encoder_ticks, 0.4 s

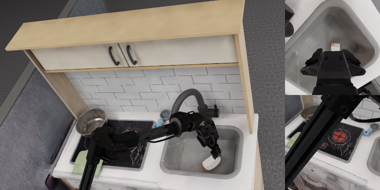R joints -41 42 -13 2 58 0, 326 -277 72, 4 -3 -100, -68 -74 -1, 48. Camera -188 -513 957, 57 42 -70, 28 -91 -31
1585,2526,1905,2073,2705,2049,48

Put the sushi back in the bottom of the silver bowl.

1576,2537,1919,2068,2704,2041,49
